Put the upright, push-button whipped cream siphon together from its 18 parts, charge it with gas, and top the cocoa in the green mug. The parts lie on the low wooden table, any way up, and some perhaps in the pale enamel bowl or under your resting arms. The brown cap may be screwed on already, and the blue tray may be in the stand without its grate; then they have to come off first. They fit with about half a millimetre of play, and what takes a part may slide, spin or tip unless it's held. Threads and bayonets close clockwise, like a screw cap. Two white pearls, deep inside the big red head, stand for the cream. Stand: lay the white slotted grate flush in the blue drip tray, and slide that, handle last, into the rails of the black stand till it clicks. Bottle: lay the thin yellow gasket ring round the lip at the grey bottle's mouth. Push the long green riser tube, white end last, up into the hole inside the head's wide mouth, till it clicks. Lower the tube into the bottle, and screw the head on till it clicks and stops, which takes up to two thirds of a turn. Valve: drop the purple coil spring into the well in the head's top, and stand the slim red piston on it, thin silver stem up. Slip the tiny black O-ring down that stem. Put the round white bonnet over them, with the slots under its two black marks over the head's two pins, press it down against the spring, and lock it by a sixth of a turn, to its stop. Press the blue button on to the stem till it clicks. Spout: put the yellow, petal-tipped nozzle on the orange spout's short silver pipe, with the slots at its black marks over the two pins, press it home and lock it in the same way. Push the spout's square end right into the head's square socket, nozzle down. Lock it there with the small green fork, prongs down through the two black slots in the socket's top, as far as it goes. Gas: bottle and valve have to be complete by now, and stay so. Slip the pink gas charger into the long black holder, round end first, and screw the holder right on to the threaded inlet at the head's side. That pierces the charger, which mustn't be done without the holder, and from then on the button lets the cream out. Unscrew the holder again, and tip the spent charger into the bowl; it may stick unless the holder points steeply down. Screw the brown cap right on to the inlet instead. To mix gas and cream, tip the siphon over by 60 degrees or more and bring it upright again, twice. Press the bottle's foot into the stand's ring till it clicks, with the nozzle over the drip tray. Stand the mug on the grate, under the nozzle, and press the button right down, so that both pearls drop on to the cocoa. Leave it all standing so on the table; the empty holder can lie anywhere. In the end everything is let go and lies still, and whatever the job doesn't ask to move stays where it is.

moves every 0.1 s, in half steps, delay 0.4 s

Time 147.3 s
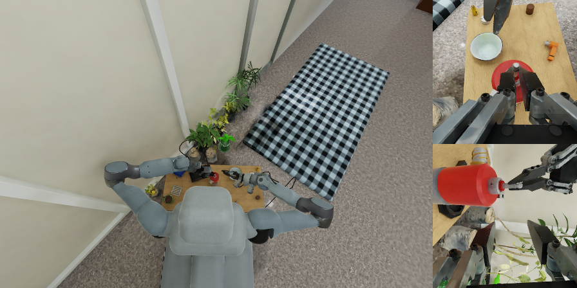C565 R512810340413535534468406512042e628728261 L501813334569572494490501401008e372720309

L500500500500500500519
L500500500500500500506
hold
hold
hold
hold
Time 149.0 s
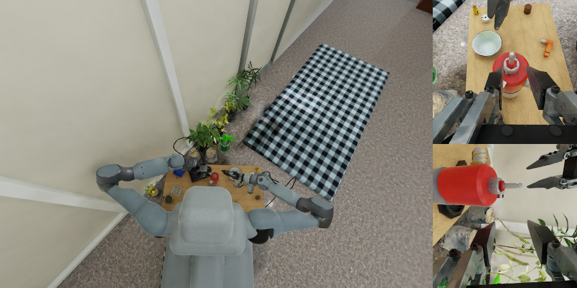C565 R512810340413535534468406512042e628728261 L491805334568573493490500401028e366715302

L460508506499494508500e487502475
L460514506499496508500e489506477
L459520503499494508500
L455524508499494510500
L449532508499494510500
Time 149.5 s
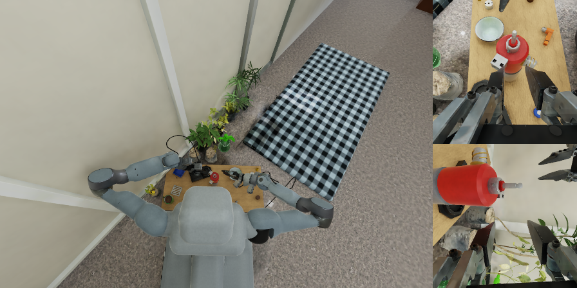C565 R512810340413535534468406512042e628728261 L481804337562578496495499400025e362712296

L444538509499492510500
L421562510498490514500
L403584512496488518500
L395598512496486520500
L396600514498486518500
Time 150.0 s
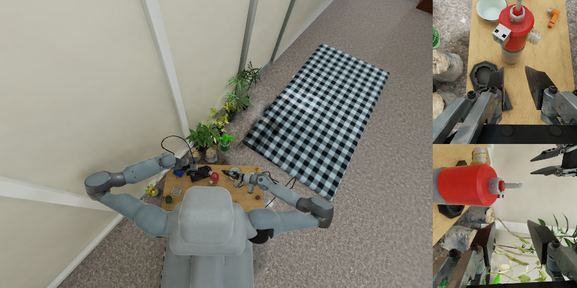C565 R512810340413535534468406512042e628728261 L470811338556583498499498400025e360713292

L397602513498488518500
L395604512498488518500
L396604510498488518500e502534494
L396602510498488518500e503538497
L404590511499486515500
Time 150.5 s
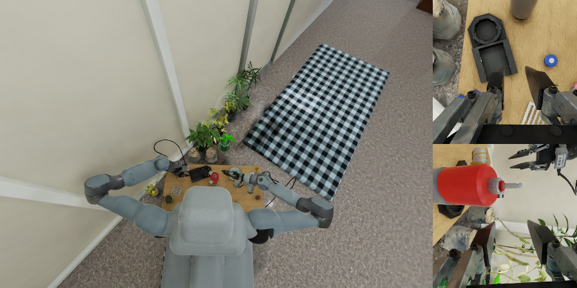C565 R512810340413535534468406512042e628728261 L446833341543590502509497400025e359715289

L412580513499488515500
L427562510498490512500
L443548507499494510500
L469524505500496506500
L487510500
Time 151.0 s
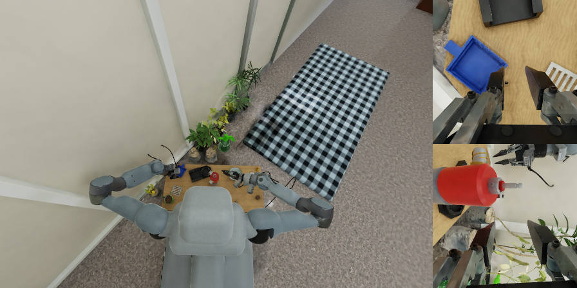C565 R512810340413535534468406512042e628728261 L423857344529595505519499402025e360721289

hold
hold
hold
L504516501500506500500
L508530502500510500500
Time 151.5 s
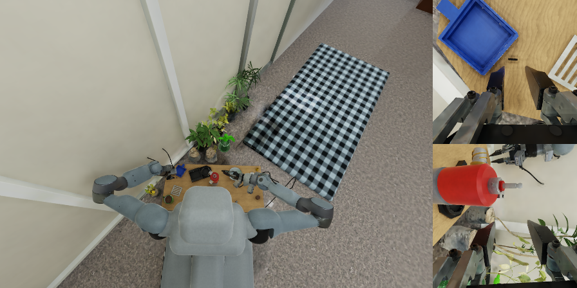C565 R512810340413535534468406512042e628728261 L416862345525597505522500403025e361724291

L506534500500512500500
L498524499500508500500
L498520499
L501518498
L503516499
L503514499
L502514501
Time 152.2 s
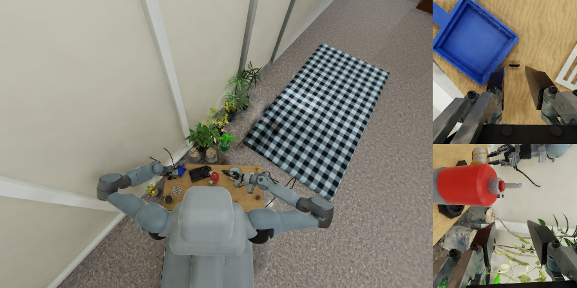C565 R512810340413535534468406512042e628728261 L418869346526597504515500401025e364727295

L504516499500502500500
L502512501
L501506498499500502495
L496500499499500502495
L500500500500500500494
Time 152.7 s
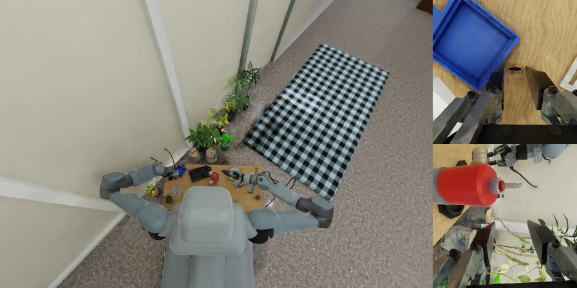C565 R512810340413535534468406512042e628728261 L419872346526597504514500401025e365729296

L503498499500500500494
L500498500500500500494
L500498500500500500494
L500498500500500500494
L500498500500500500495
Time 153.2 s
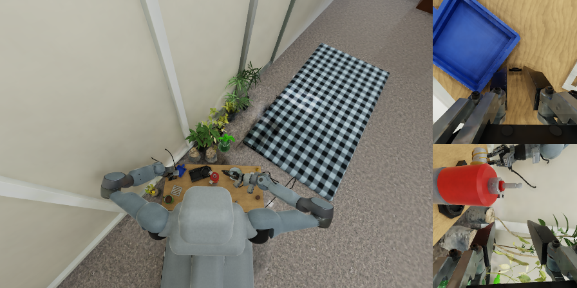C565 R512810340413535534468406512042e628728261 L418873346525597504514500401018e366730297

L500498500500500500495
L500498500500500500495
L500498500500500500507
hold
hold
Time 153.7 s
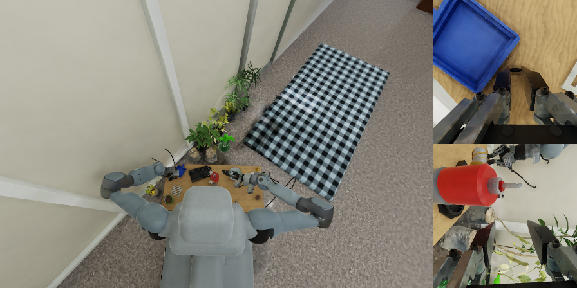C565 R512810340413535534468406512042e628728261 L419873346525597504514500401014e366730297

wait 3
R502482492483518507500 L502470492501508498500
R503464484468536515500 L507438485502516494500
R496460467462542519500 L521428467508538488500
R492466461461544523500 L534438448512558483500
R492484460462546527500 L543444434512564483500
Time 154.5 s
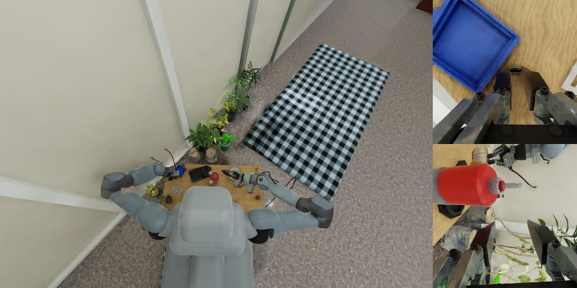C565 R513808341414535538470406518042e628727260 L418871345525597503512500401014e364728295

R492496461463548530500 L545440441514564482500
R494518460465546531500 L553436446518562478500e479484455
R493528462466544533500 L552438450518562478500e483490456
R494534468472536529500 L559438454520560477500
R494532475480528523500 L564436460523560476500
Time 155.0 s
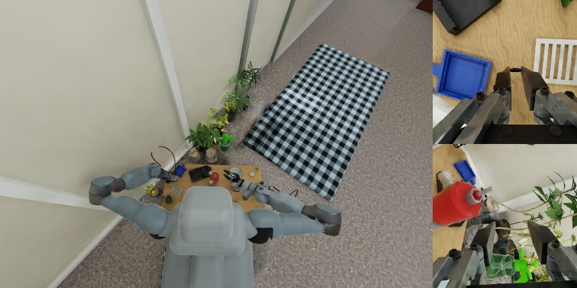C565 R514802336429534561506416554042e630722254 L426855333538593498465512407014e358720287

R496520486490514511500 L566436465525558475500
R499512491 L568436472528556473500
L570436472530556472500
L571438475530556472500
L573438482531552470500
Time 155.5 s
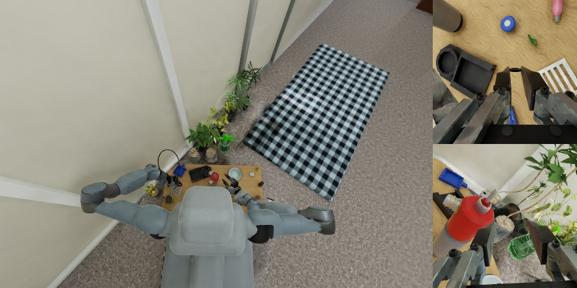C565 R514808330441534573540433563042e629728254 L439840322552585490427538444014e355716279

L574440486533552471500
L574444486535550469500
L575446489536550468500
L573450495536548468500
L573452501538546468500
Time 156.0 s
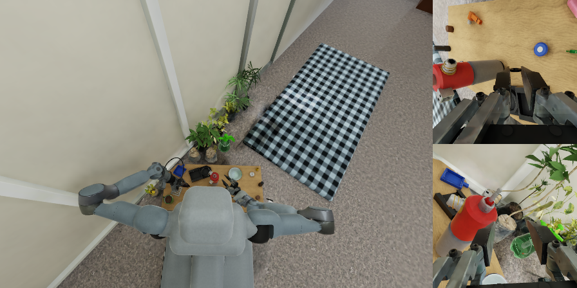C565 R514808330441534573540433563042e628729254 L456825316565574484425566498014e355716279

L570458506540544467500
L568460512541542465500
L563466521543538466500
L560470524543536466500
L556476529543536464500
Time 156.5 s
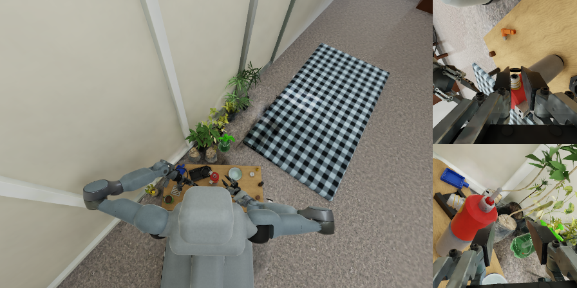C565 R514808330441534573540433563042e628729254 L474813315576560477457574551014e358719285

L555482533545534464500
L548492539547530465500
L545494542548530463500
L539502549546526462500
L533506553545522464500e544554533
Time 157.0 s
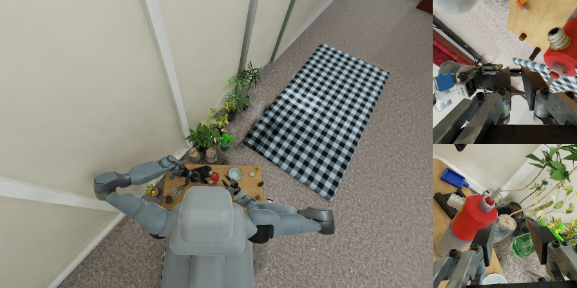C565 R514808330441534573540433563042e628729254 L489805321585545471502552585014e364724297

L523512545537516472500e537550523
L519510540526512477500
L509510524514506490500
L503508511
hold
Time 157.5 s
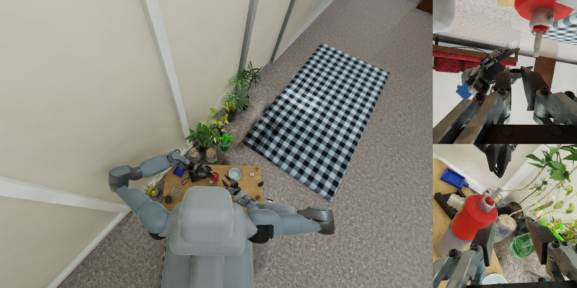C565 R514808330441534573540433563042e628729254 L499804331589529466534507594014e373732306

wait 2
L499506502
L499512502
L500516500501502498500
L501512498
L501508498
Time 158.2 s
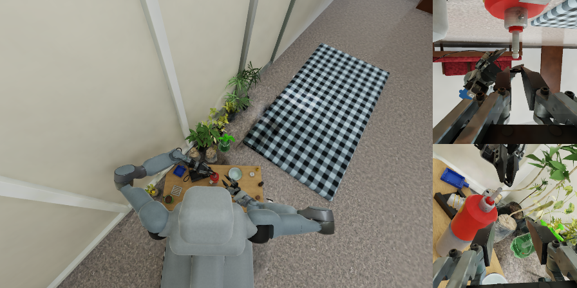C565 R514808330441534573540433563042e628729254 L500805334590527465536500593014e377736308

Le500510494
Le500510494
hold
hold
hold
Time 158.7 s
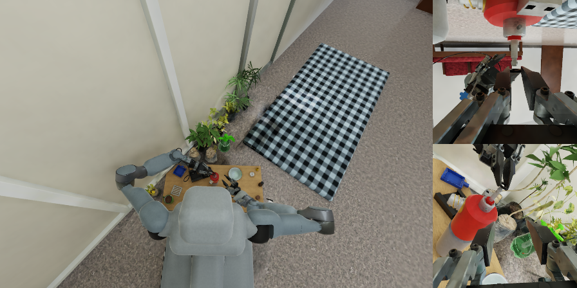C565 R514808330441534573540433563042e628729254 L500807334589527465537499593014e377738308

hold
L500502500
hold
L500504500
L500506500
L501506498
L501506498e501516492
L501506498e501518490
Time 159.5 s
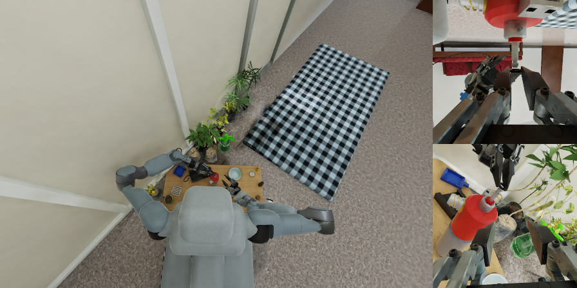C565 R514808330441534573540433563042e628729254 L500808334590527465537500593014e377739308

L502506501
L502504501
hold
hold
hold
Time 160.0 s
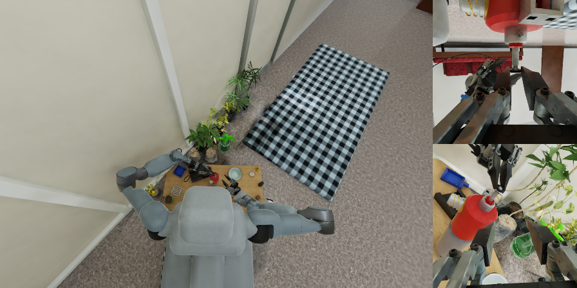C565 R514808330441534573540433563042e628729254 L500809334590527465537500593014e378741307

L500500500500500500522
L500500500500500500522
L500500500500500500517
L500500500500500500505
hold
